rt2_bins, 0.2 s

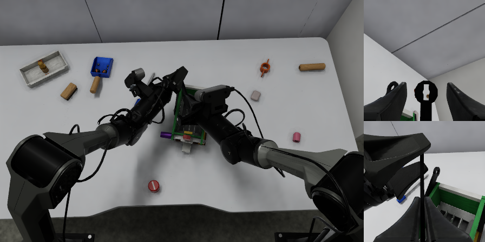R 380 -14 148, 77 51 -37, 41 -85 -32, 5. L 444 16 169, 80 -59 -9, -21 -42 88, 53. Camera 9 2 853, 40 0 -92, -1 -100 -1

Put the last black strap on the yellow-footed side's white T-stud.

0 128 128 128 128 128 128 255 128 128 128 128 128 128 224
